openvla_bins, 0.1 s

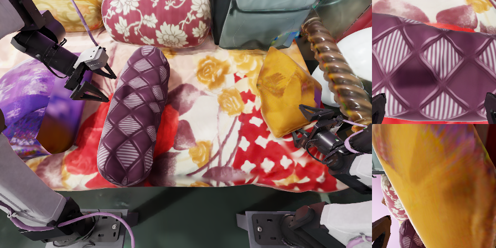R 378 -19 548, -25 -65 72, 13 71 69, 89. L -228 -109 474, 65 41 64, 2 83 -55, 90. Camera 648, -1 -45 -90

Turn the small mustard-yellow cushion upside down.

128 129 129 127 127 129 204 123 128 128 129 128 126 255
